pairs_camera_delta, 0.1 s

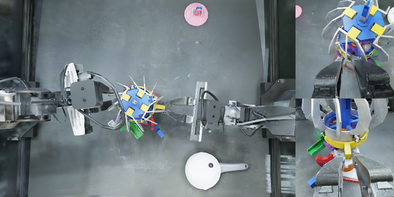R 44 24 563, -95 -10 28, 12 -99 6, 10. L -86 -4 507, 72 -8 69, 17 98 -6, 9. Camera 721, 0 -6 -100

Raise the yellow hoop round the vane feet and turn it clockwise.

R: position x=-1 y=+3 z=-9 rotation rx=+0.0 ry=-1.4 rz=+1.7 grip=-10 | L: position x=+1 y=+0 z=-2 rotation rx=+0.3 ry=+0.6 rz=+0.4 grip=-1
